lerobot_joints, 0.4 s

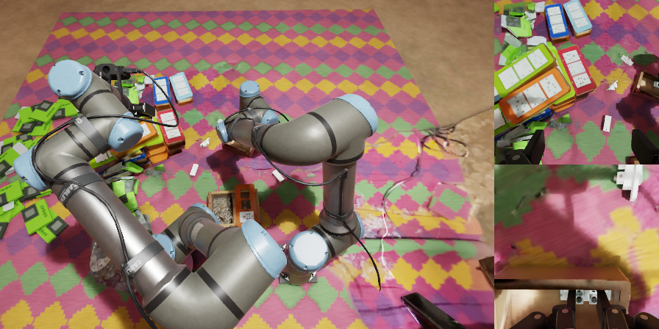R joints -60 -113 -108 -50 92 52, 549 -62 41, -2 0 -100, -38 -93 0, 24. L joints -46 -54 -110 -86 71 41, 373 286 421, 47 -3 -88, -1 -100 3, 87. Camera -173 -39 1059, 50 -2 -87, -2 -100 0
{"right_j1.pos": -60.2, "right_j2.pos": -113.4, "right_j3.pos": -107.9, "right_j4.pos": -49.7, "right_j5.pos": 92.2, "right_j6.pos": 51.8, "right_grip.pos": 27, "left_j1.pos": -45.8, "left_j2.pos": -54.0, "left_j3.pos": -110.4, "left_j4.pos": -86.4, "left_j5.pos": 71.1, "left_j6.pos": 41.4, "left_grip.pos": 100}

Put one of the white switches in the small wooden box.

{"right_j1.pos": -60.3, "right_j2.pos": -113.8, "right_j3.pos": -108.1, "right_j4.pos": -49.2, "right_j5.pos": 92.2, "right_j6.pos": 51.8, "right_grip.pos": 0, "left_j1.pos": -45.8, "left_j2.pos": -54.0, "left_j3.pos": -110.4, "left_j4.pos": -86.4, "left_j5.pos": 71.1, "left_j6.pos": 41.4, "left_grip.pos": 100}
